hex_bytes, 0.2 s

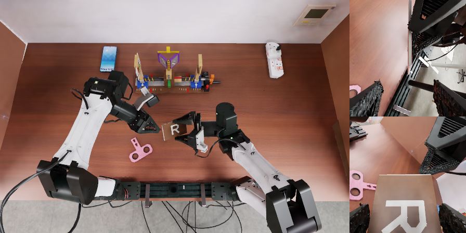R 9 697 179, -98 18 2, -12 -70 70, 65. L -72 661 182, 73 64 -25, 42 -70 -58, 51. Camera 903, 0 95 31, 100 0 0

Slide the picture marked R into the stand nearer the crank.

8028027FF7FD8007FEBAE80080080080080080069E
